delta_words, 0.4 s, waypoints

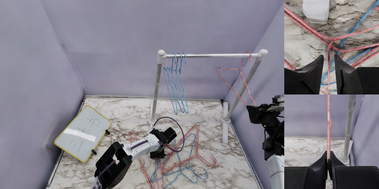R 511 526 432, 0 2 100, 100 -2 0, 4. L 89 869 333, -1 97 24, 100 0 1, 24. Camera 896, 1 72 69, 100 -1 0

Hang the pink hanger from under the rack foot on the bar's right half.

R left 5 up 1 near 3 ccw 1 close 4 L right 0 close 1
